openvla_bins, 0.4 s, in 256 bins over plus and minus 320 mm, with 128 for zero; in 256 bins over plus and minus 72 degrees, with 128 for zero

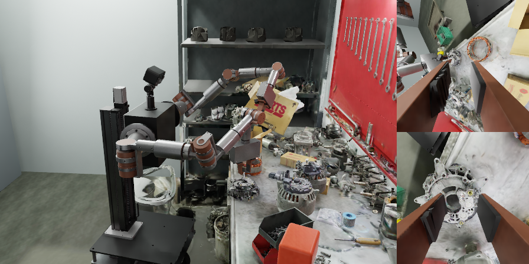R 219 182 1662, 2 93 37, 88 -19 43, 39. L 331 -106 1873, -38 90 -22, 46 39 80, 23. Base. Camera 848, 0 -94 -34

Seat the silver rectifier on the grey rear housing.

128 121 126 128 127 128 201 128 128 128 128 128 128 74 128 128 128
